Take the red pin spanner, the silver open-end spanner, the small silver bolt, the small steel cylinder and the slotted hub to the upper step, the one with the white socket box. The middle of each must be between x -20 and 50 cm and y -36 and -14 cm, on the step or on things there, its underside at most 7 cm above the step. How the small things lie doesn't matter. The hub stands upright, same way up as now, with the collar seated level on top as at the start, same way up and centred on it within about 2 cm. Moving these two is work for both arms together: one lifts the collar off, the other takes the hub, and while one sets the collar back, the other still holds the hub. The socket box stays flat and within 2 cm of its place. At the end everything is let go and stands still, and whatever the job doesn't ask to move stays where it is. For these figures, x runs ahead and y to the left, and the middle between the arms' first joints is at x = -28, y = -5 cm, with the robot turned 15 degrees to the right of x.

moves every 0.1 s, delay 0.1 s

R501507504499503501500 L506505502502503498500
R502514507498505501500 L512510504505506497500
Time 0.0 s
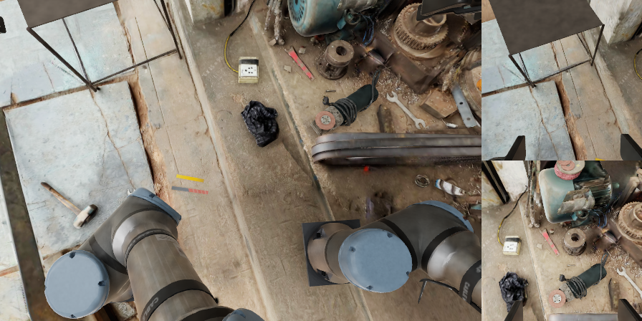C576 R584586329497587549600501504088 L411588320497587549600501506087

R504531515496512503500 L526522508511514492500
R506545522494517504500 L538532511516521489500
R508563532492524506491 L554544516523529484500
R510577539490530507491 L566553519528535481500
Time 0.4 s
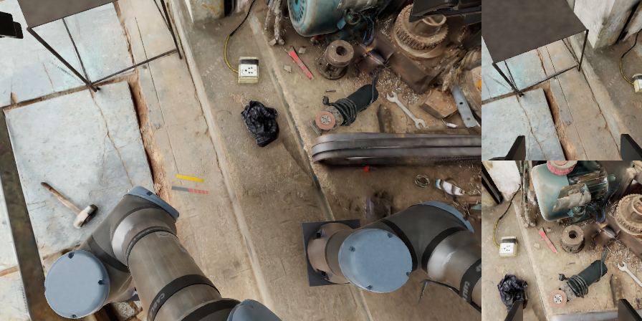C576 R584592332499588547600503496088 L417592321507583555600495495087

R511588544489534508486 L574560522532540478500
R512595547488536509486 L579563523535542476500
R513599548487538509485 L581564523536543475500
R513600548487538509490 L581564523537543475500
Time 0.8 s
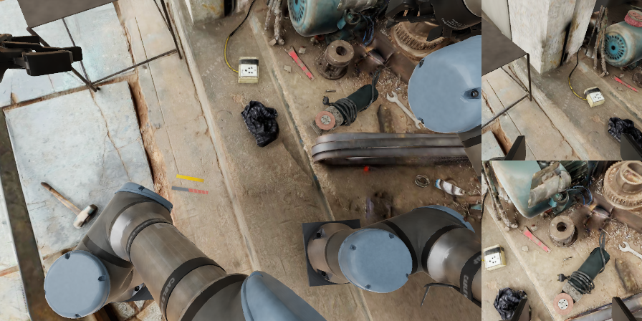C576 R587612343505592538595508469078 L434607326541565564590483460087

R513601548487538509487 L582565522537543475500
R513601549487539509490 L583566521536543474500
R513602549487539509487 L581565520535542475500
R510578537490530507490 L565553515527533480500
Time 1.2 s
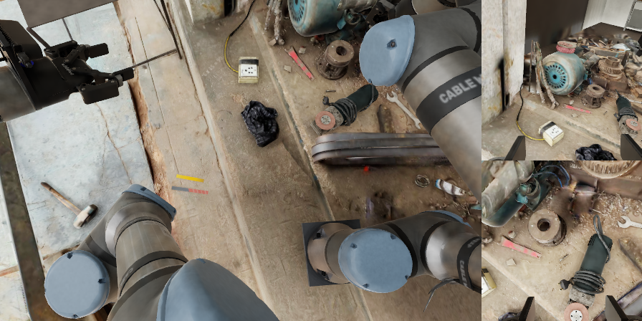C576 R590636355508596525580509440068 L453622332574535558565484426087

R509576538491529507492 L566554515527533480500
R507554527494521505495 L553543513522526484500
R507560531493523506492 L562544517518519487500
R508568535491526507500 L571546522515513489500
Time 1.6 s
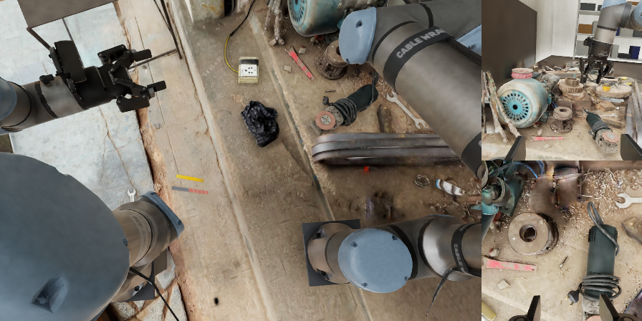C576 R592654363507599516562508422058 L468633335591511540541493409087

R508573538491529507492 L582548528510505493500
R509576539490530507492 L591549532506499496500
R508568535491527506492 L595549534503494498500
R507560530492523506495 L597548535501492500500
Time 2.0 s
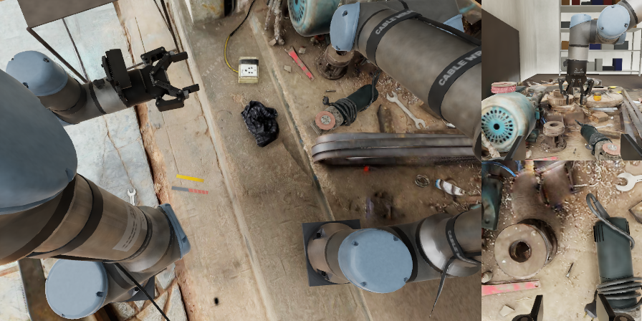C576 R594671372504600507543504410053 L486644341594500535535499406087

R505546523494518505495 L593544533501491500500
R504535518496513504500 L587541531500491500500
R503523512498509502500 L575535527500492500500
R502514508499505501500 L564530523500493500500
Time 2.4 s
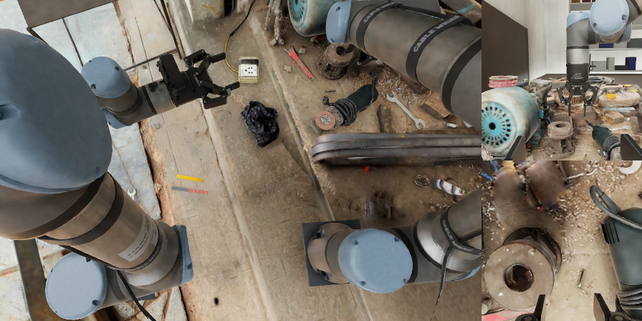C576 R595683378501600501527500404048 L508655350591500541541500409087

R501507505 L548523517500495500500
R501504503 L536517513500496500500
R500502502 L523511508
L513507505
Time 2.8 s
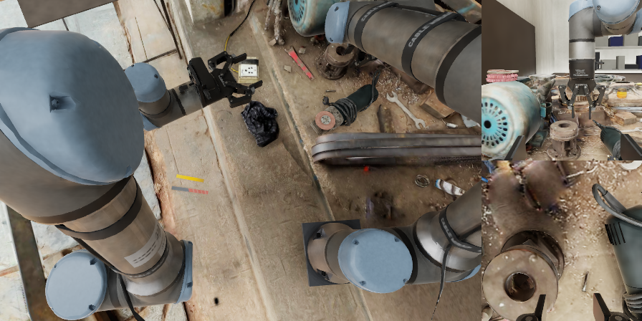C576 R596686379500600500524500403047 L521661354589500546546500411087

L507504503
L503502501
L502501501
hold
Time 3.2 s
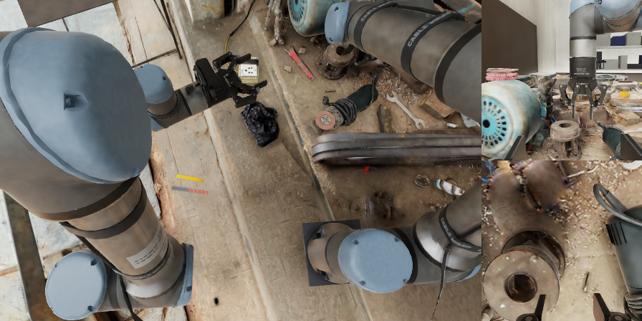C576 R596686379500600500524500403047 L524662355588500547547500412087

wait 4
R499500506
R498501511
R497504518
R495507522
R496514518
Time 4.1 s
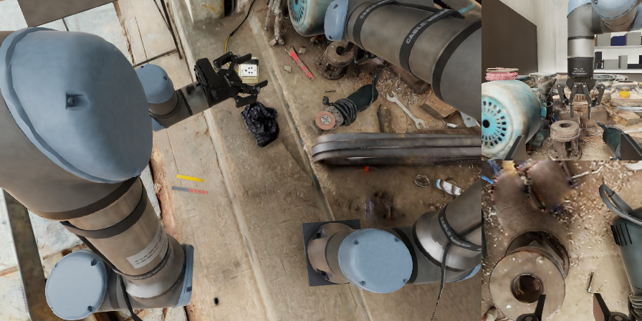C576 R595686382500600500524500403047 L524662355588500547547500412087

R496521513
R498524508
R498526504
R499527502
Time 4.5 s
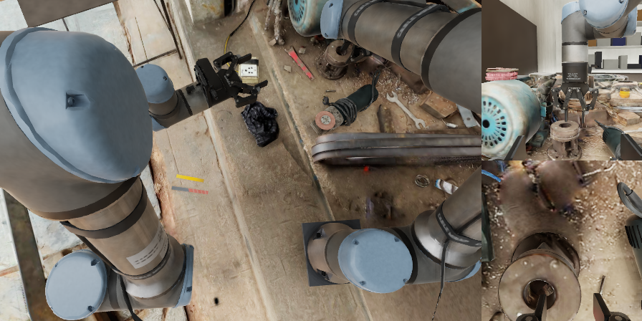C576 R595690385500600500524500403047 L524662355588500547547500412087

R499528501
R499525499
R499522499
R499515499
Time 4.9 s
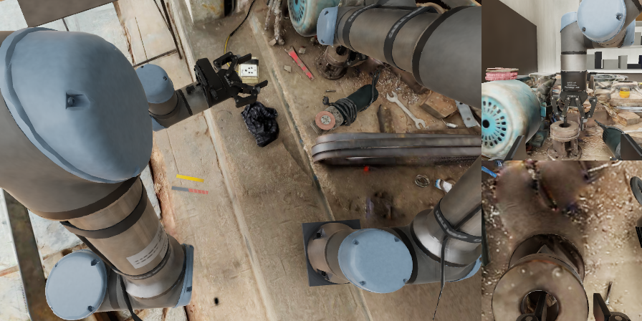C576 R594696386500600500524500403047 L524662355588500547547500412087

R500510499
R500506499
R500504498
R500503498499500500460
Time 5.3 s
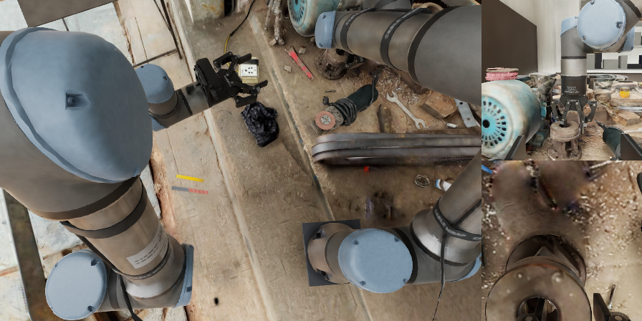C576 R594699386500600500524500403047 L524662355588500547547500412087

R500502498499500500460
R500501499499500500460
R500501499
R500500500500500500461
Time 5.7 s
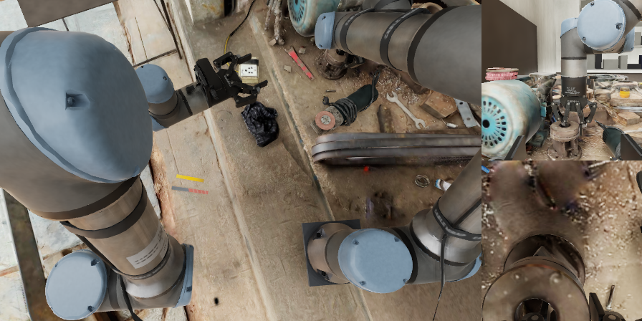C576 R594699386500600500524500403037 L524662355588500547547500412087

R500500500500500500467
R500500500500500500467
R500494499500500500467 L506504503499499502500
R501487497 L513508505497497503500
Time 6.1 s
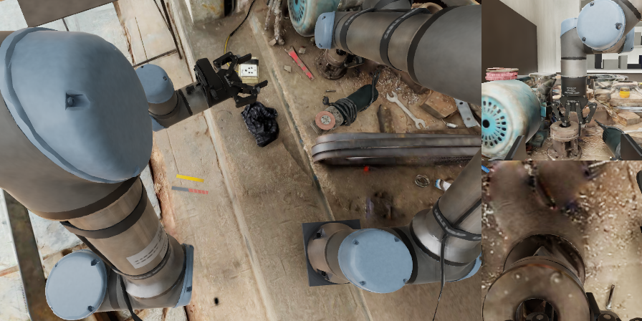C576 R594699386500600500524500403033 L524662355588500547547500412087

R503474493 L528517512494494507500
R506460490 L542525517491491511500
R516453482 L559536524487487515500
R526451474 L573544529483484519500
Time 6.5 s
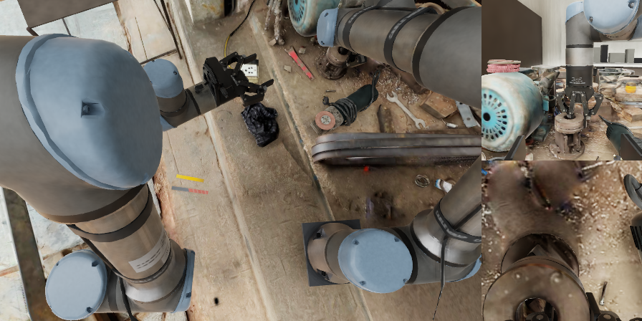C576 R595695384500600499524499403033 L529665358586506551551498414087

R538453464 L582551532481482522500
R546456457 L588555533480481523500
R552458453 L591556533480480524500
R555459451 L591556533480480524500
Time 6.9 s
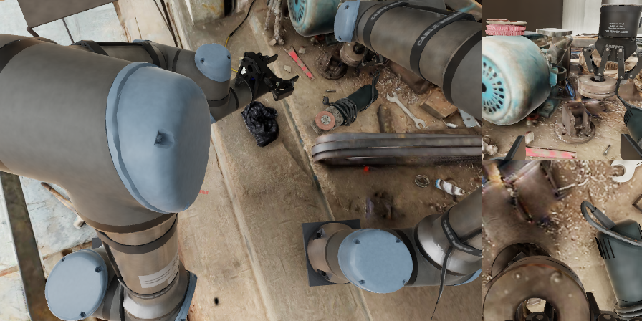C576 R603684376500600499524499403033 L548676366575527560563495423087

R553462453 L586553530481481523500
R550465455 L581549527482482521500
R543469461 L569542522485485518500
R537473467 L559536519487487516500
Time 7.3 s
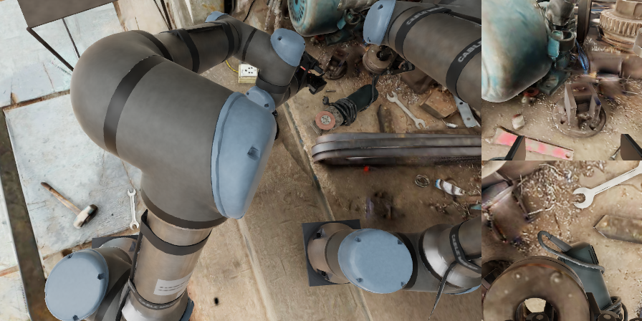C576 R616676364500600499524499403033 L569689374558550564576496435087

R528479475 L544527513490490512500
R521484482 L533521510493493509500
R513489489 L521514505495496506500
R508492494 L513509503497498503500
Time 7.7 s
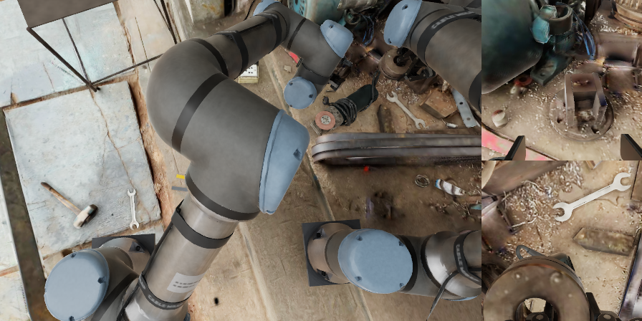C576 R623671357500600499524499403033 L580695378546562564582499442087

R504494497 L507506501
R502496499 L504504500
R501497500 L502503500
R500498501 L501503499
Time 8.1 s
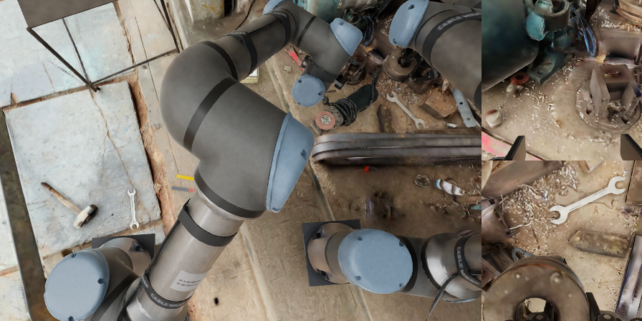C576 R624670356500600499524499403033 L583697379544564563582500443087

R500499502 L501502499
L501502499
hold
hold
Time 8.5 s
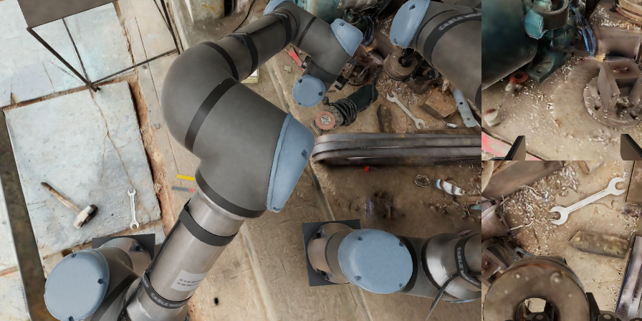C576 R625669356500600500524500403033 L583697379544564563582500443087

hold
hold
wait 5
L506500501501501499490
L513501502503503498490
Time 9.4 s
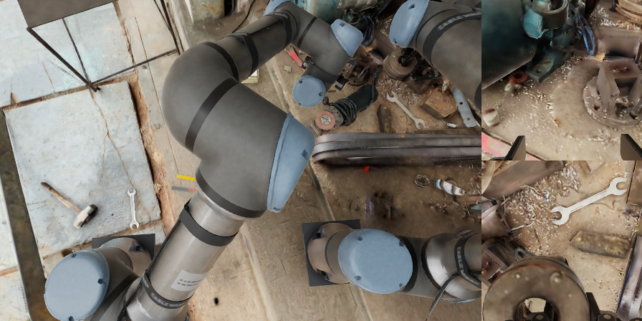C576 R625670356500600500524500403033 L583698379544564563582500443087

L528503502505506496466
L542505503507509495466
L547505503508511494460
L549505503508511494460
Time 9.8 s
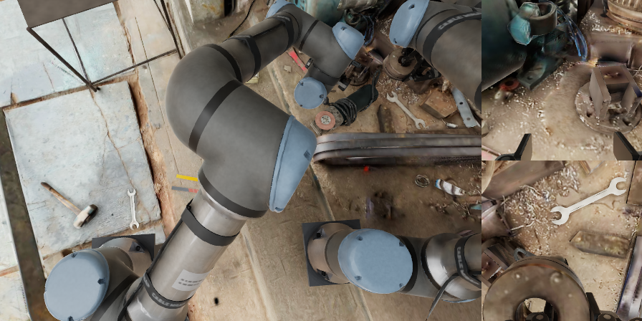C576 R625670356500600500524500403033 L588698379548561563580500440072

L541504503507509495464
L532503502506507496478
L522502501504505497485
L513502500502503498492
